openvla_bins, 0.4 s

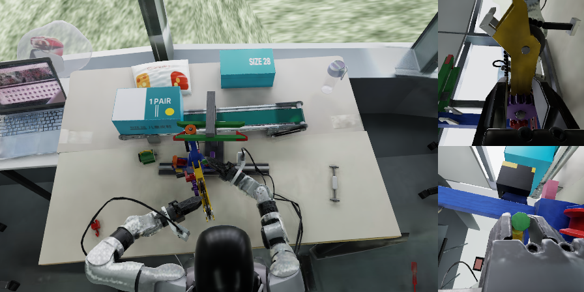R -38 50 1039, -85 -52 7, -6 22 97, 16. L -59 172 968, 88 -42 22, 2 50 87, 24. Camera 1063, -2 -45 -90

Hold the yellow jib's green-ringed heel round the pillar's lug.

128 127 128 128 128 129 0 127 126 129 129 126 128 0
